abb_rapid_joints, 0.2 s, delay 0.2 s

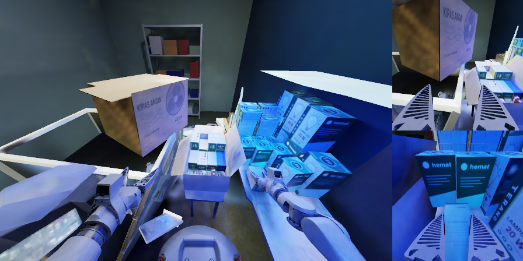R joints -87 -21 12 -125 30 -32 -12, 479 -367 74, 83 -10 -55, -12 -99 0, 66. L joints 128 -3 -8 -164 -4 16 -6, 350 259 286, 94 0 -35, -1 -100 -2, 119. Base. Camera 51 25 716, 81 0 -58, 0 -100 0
T_ROB_R: MoveAbsJ [-87.4,-21.2,11.5,-125.0,30.4,-32.0,-11.7], vmax, fine, tool0;
T_ROB_R: g_MoveTo 65.7;
T_ROB_L: MoveAbsJ [127.9,-3.0,-8.3,-164.2,-4.4,16.3,-5.7], vmax, fine, tool0;
T_ROB_L: g_MoveTo 119.1;
Set_base [0.0,0.0,0.0];

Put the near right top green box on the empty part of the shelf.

T_ROB_R: MoveAbsJ [-87.9,-21.1,13.1,-128.3,31.5,-35.1,-12.6], vmax, fine, tool0;
T_ROB_R: g_MoveTo 91.9;
Set_base [-0.1,0.0,0.0];
